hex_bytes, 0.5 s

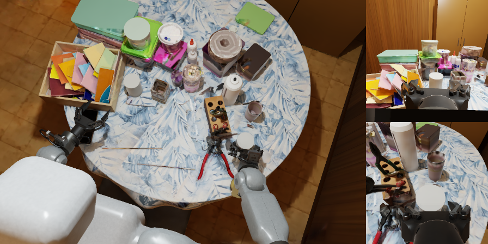R 262 1304 314, 11 77 62, 99 0 -17, 88. L -337 1193 446, 46 27 85, 88 -2 -47, 89. Camera 1391, 0 95 30, 100 0 0

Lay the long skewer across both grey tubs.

8027FE8838007F87FD77B800800800800800800000
